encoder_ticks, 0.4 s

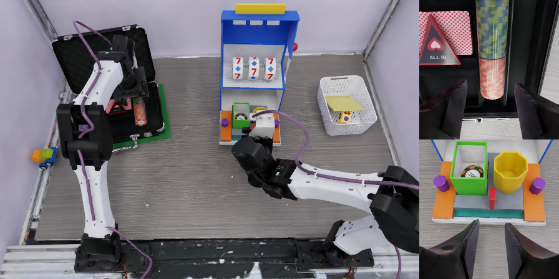R joints 54 80 40 5 53 28, 299 -98 147, 94 -5 -35, -5 -100 0, 30. L joints -4 127 110 -51 -6 -14, 490 276 88, 37 7 -93, 19 -98 0, 57. Camera -168 15 970, 49 1 -87, -1 -100 -2
2667,2958,2507,2104,2650,2372,30,2000,3496,3305,1464,1983,1894,57

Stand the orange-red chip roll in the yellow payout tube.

2667,2958,2507,2104,2650,2372,30,1997,3524,3256,1540,1980,1884,49
